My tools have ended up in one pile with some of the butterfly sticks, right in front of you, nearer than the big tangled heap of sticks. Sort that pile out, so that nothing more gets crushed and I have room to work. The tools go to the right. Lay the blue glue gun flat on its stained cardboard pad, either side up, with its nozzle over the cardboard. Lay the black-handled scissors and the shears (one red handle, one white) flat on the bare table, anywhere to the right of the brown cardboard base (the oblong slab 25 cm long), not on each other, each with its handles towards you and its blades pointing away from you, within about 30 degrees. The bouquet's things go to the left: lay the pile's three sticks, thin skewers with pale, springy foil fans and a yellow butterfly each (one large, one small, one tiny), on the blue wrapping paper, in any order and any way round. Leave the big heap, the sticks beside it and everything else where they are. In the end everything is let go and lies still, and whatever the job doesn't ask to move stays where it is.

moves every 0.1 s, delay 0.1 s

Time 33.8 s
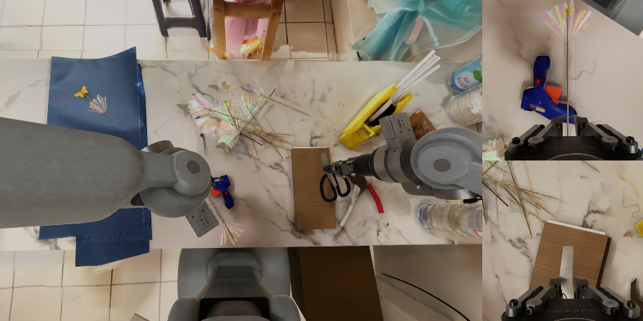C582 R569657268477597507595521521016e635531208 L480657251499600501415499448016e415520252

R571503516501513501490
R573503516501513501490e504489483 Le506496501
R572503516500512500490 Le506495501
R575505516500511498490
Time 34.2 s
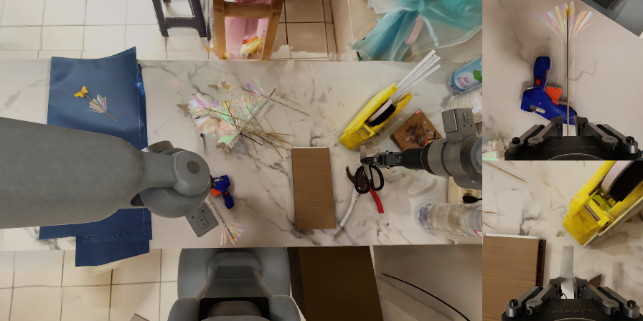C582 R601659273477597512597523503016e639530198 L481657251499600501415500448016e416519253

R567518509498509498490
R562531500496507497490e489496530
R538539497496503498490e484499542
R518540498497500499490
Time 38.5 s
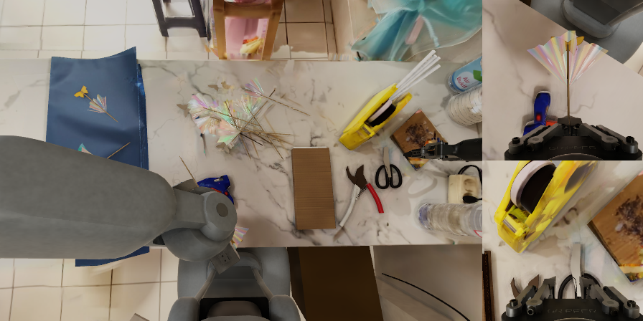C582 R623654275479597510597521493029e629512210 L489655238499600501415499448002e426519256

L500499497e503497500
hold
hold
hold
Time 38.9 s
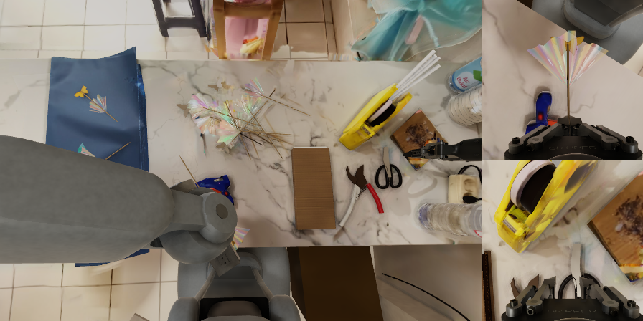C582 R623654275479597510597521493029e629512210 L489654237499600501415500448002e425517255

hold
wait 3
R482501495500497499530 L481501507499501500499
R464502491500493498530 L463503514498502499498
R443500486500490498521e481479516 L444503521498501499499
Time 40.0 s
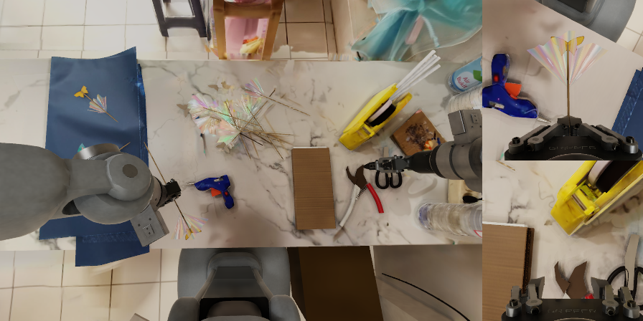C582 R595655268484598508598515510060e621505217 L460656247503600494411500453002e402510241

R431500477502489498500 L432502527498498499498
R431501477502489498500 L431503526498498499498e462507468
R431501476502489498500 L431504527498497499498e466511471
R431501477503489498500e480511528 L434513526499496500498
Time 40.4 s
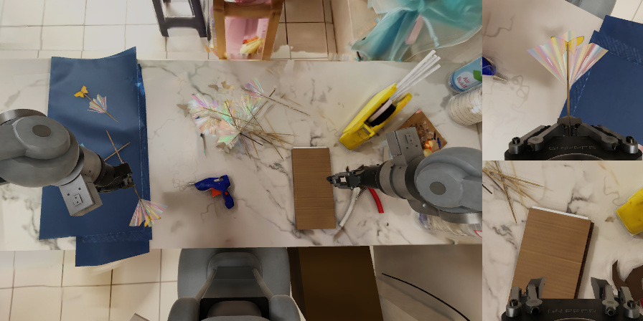C582 R569656260487599510597510524060e614504225 L433656256505599489412499453002e387511230

R431501477503490498500e478516531 L436522527500495501498
R430501476502491500500 L458536516499496500499
R431502476503491500500 L476545509
R433502477503494499500 L492536502e501527513
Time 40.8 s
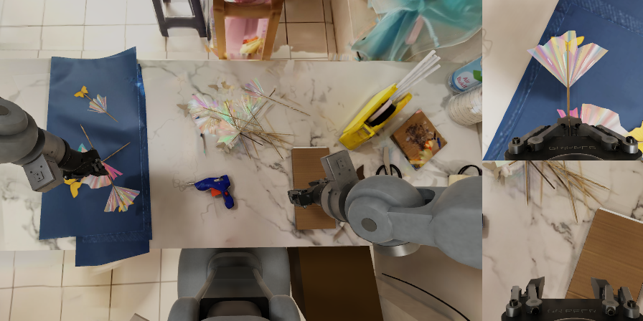C582 R542656253489598514593506536060e602509238 L413667263506599488414499449002e382518227

R432502476502495499500 L496523503e500519507
R431502479502497499500e458540533 L499510503
R431502479502499499500e461551529 L498504502
R437501481501502501500 L499501503
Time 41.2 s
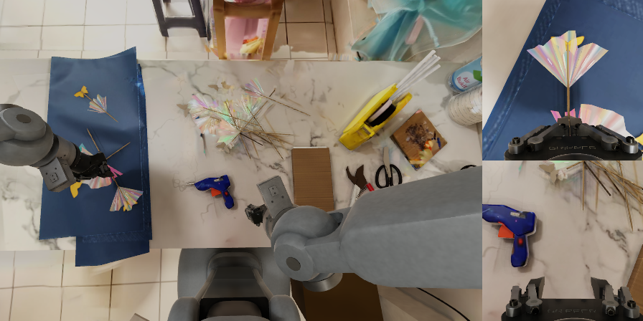C582 R516657245492598518592500539060e584520252 L412676264506599488414499449002e382525231

R445501483500502501500
R470501492e483527508
R488500498e501518502
hold
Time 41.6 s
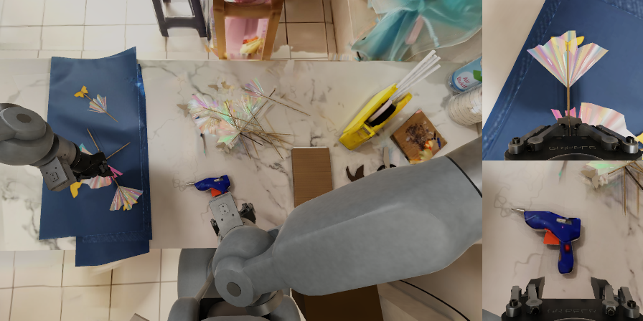C582 R500657239492598518593501537060e573533259 L412676264506599488414499449002e382525231

hold
hold
hold
R495515513 L500499500500500500515
R491530524500501501500 L500499500500500500515
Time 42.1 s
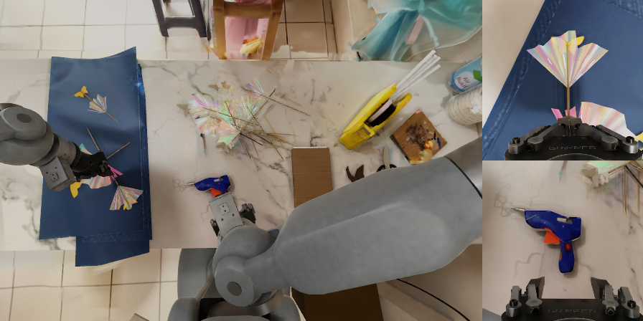C582 R499658240492598518593501537060e574536259 L412676264506599488414499449003e382525231

R492538525e503541501 L500492500500500500512
R495538519e504544500 L499484500
R497529509 L500469499
R498520505 L500458497
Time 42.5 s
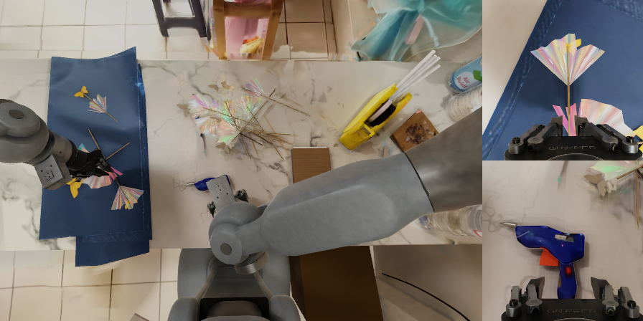C582 R496672249491598518593502536060e574548259 L411669265505599488414499449016e381521228

R499511501 L502456499
R500504499 L502460497
L502478496
L502494497e495501492
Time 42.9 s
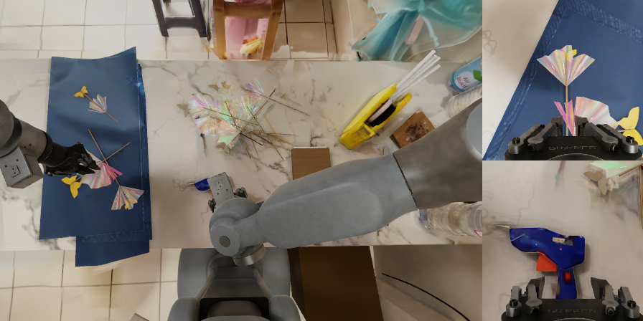C582 R496675250491598518593502536060e573550259 L412654265506599489414499449016e378514220

L500501495e496504496
hold
hold
hold
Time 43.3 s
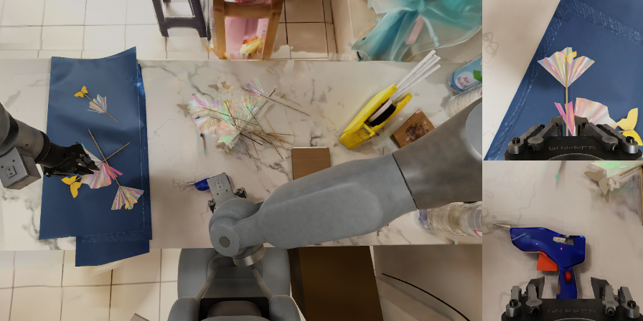C582 R496675249491598518593502536060e573550259 L412654264506599488414499449016e377514219

hold
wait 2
R499506502500501500460
R499511503500501500460
R500509502500500499460
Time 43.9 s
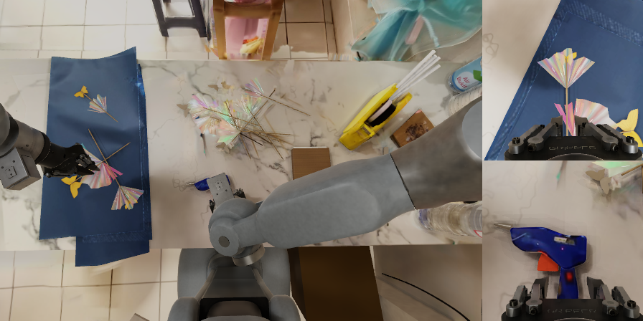C582 R496676250491598518593502536039e573551259 L412654264506599488414499449016e377514219

R500503501500500499470
R500493500500500500476
R501485500500501500476
R500468501500501500476
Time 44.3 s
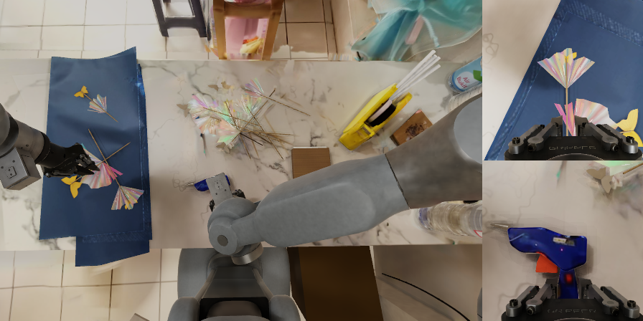C582 R496675249492598518593501536024e573549259 L412654264506599488414499449016e377514219

R499456502
R498450503e522482495
R499450503e525488494
R498471501
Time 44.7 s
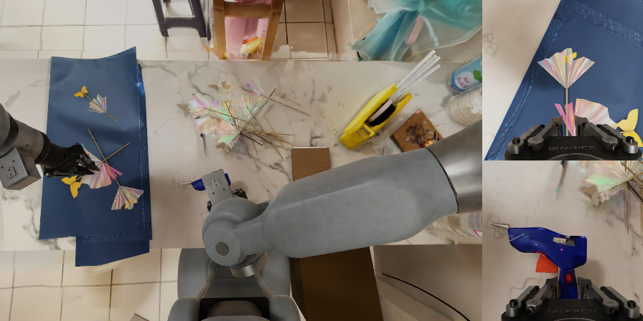C582 R496657249493598518593500536024e578543258 L412654264506599488414499449016e377514219

R497489502
hold
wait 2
R519501507502493501490
R538503512504486501490
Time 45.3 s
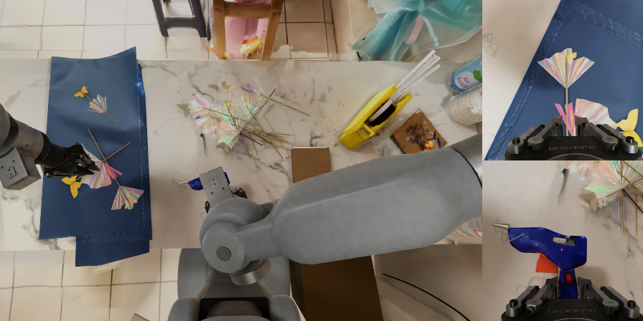C582 R496654250491598519592502539024e583541256 L412654264506599488414499449016e377514219

R562504511503485499490
R569502507502484499490
R574500508500487498490
R573499507499490498490
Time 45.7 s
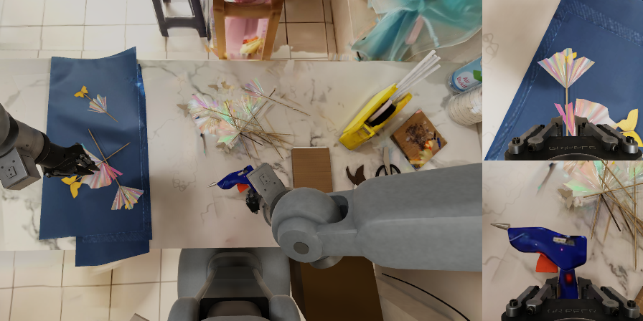C582 R519655255486597520580500560024e604533245 L412654264506599488414499449016e377514219

R572498512500494498490
R572499511499497498490
R571499514499500498490e530477453
R572500516499502498490e521476458
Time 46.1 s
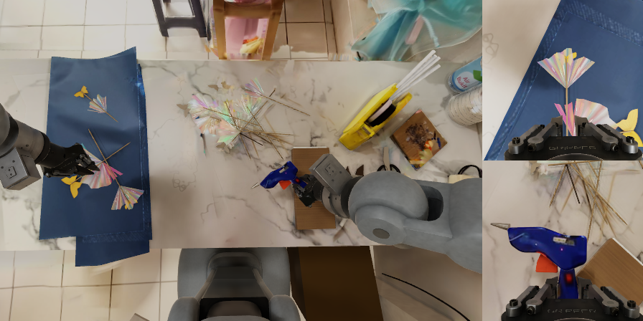C582 R550655258486598517573499568024e626525222 L412654264506599488414499449016e377514219

R574500518499503498490
R574501519499505499490
R572502521499506499490e509489473
R572502521499506499490e502485485
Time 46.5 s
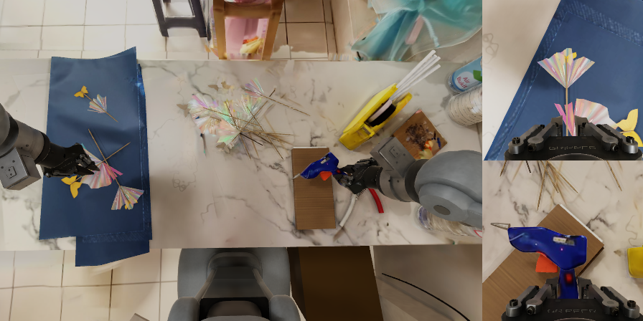C582 R574655264487598515575500567024e633520208 L412654264506599488414499449016e377514219

R574501523499505499490
R574501523499506499490
R574501523500506499490
R572501523500505500490e495495508
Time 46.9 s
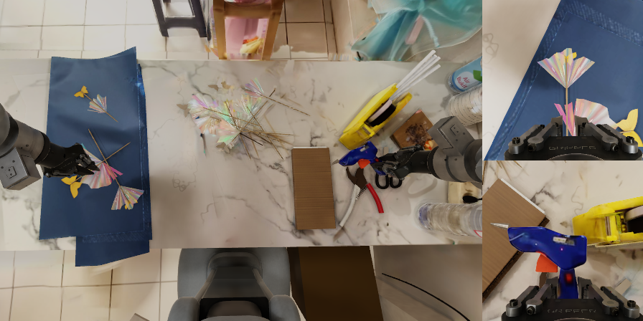C582 R602655272488598514578501562024e633516204 L412654264506599488414499449016e377514219

R573501524500505500490e494498514
R576501524500504499490
R574502525501504499490
R573502528502503498490
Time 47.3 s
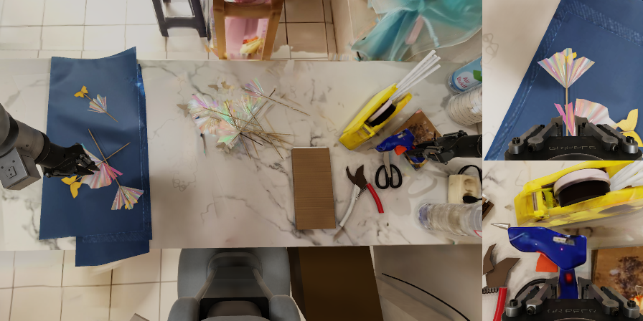C582 R632656281486598514582503557024e632519209 L412654264506599488414499449016e377514219

R569503531503502497490
R568505531503501496490
R559518525503499495490
R553530520502498494490e493548525
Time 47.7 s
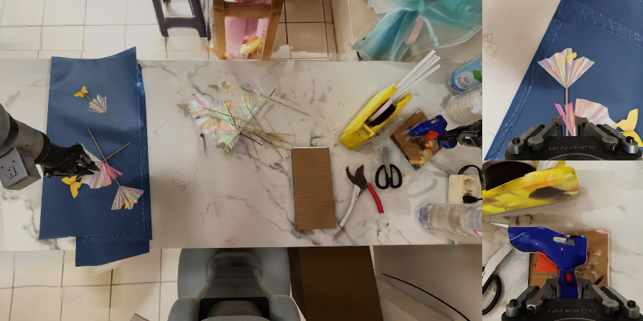C582 R654658292489598518582499557024e630528217 L412654264506599488414499449016e377514219

R529538508500498498490e492548520
R513538504500499500490
R504527501
R502515500
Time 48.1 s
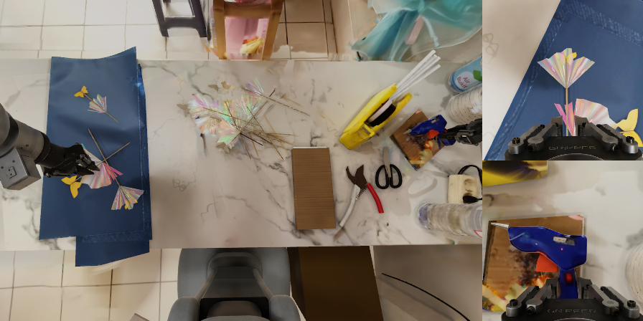C582 R664672295490598519581497558024e627544224 L412654264506599488414499449016e377514219

R501505502
R500501502
R500499502
R500499502
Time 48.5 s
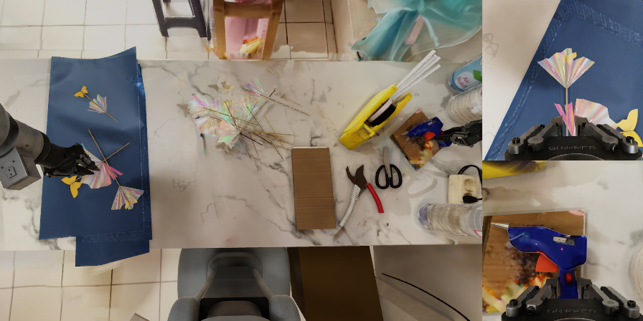C582 R665674295491598519581497558024e626547225 L412654264506599488414499449016e377514219

hold
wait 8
R500500500500500500526
R500500500500500500526
R500493499500500500522
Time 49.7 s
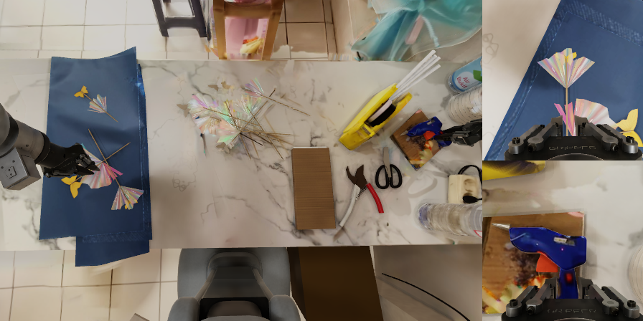C582 R665674295491598519581496559035e626546225 L412654264506599488414499449016e377514219

R500486498499500500507
R502472498
R502462497
R501458499
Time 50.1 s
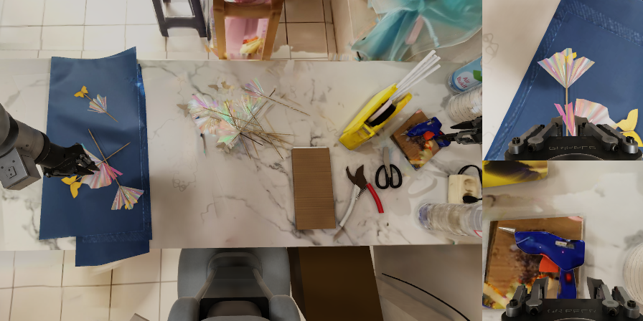C582 R665666295491598518581497559049e627541224 L412654264506599488414499449016e377514219

R500461499
R500478499
R501493498
R501502495
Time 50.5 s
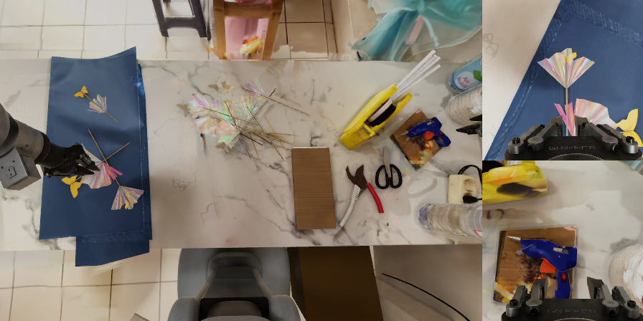C582 R664654296490598519581497559049e629531220 L412654264506599488414499449016e377514219

R502502496
R502501496
R502501496
R502501496
R502501496
R502501496
R502501498
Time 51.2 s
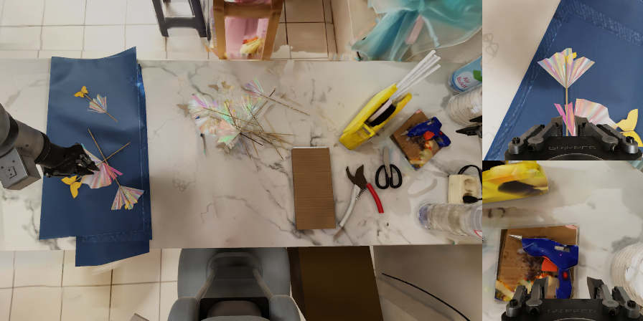C582 R664654296490598518581497559049e629531220 L412654264506599488414499449016e377514219

hold
hold
hold
hold
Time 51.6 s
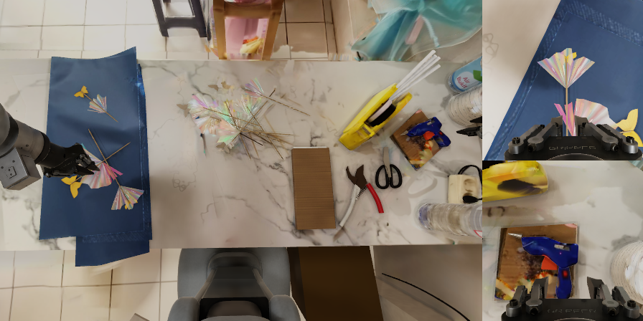C582 R665654295491598518581497559049e629531220 L412654264506599488414499449016e377514219

hold
hold
hold
hold
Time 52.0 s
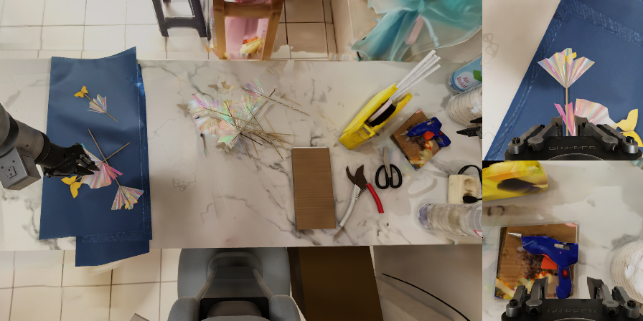C582 R665654295491598518581497559049e629532220 L412654264506599488414499449016e377514219

hold
hold
hold
hold
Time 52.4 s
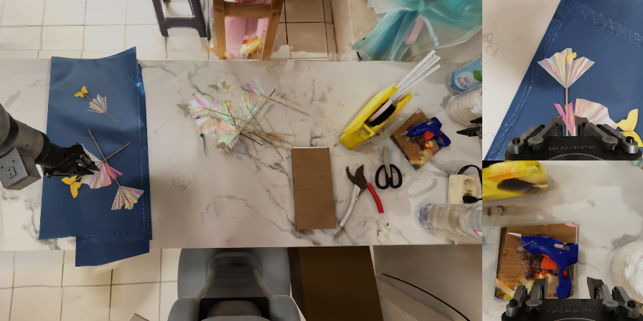C582 R665654295491598518581497559049e629532220 L412654264506599488414499449016e377514219

hold
hold
hold
hold
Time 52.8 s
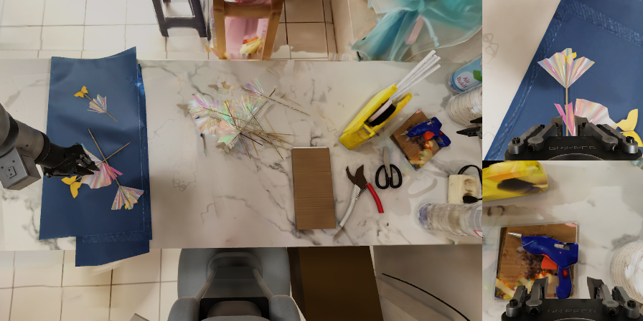C582 R665654295491598518581497559049e629532220 L412654264506599488414499449016e377514219

done
